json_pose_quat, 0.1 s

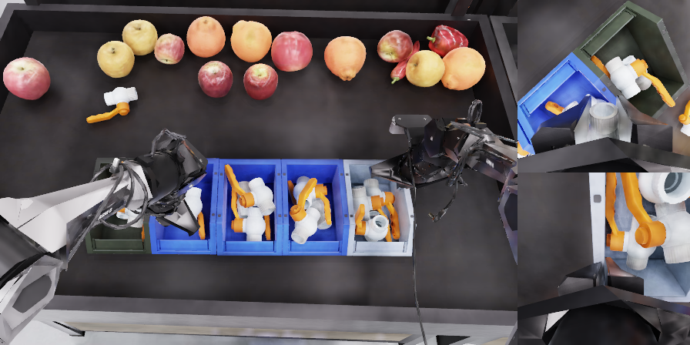R 394 -282 74, 16 0 -99, 0 100 0, 3. L 314 176 129, 14 33 -93, 60 72 35, 28. Camera -3 1 845, 48 0 -88, 0 -100 1
{"right": {"position": [0.394, -0.282, 0.074], "rotation": [0.081, 0.000, 0.997, 0.000], "gripper": 0.003}, "left": {"position": [0.314, 0.176, 0.129], "rotation": [0.012, 0.328, 0.927, 0.182], "gripper": 0.028}}

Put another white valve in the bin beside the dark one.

{"right": {"position": [0.392, -0.283, 0.073], "rotation": [0.075, -0.006, 0.997, -0.003], "gripper": 0.000}, "left": {"position": [0.279, 0.160, 0.094], "rotation": [-0.014, 0.323, 0.921, 0.215], "gripper": 0.013}}
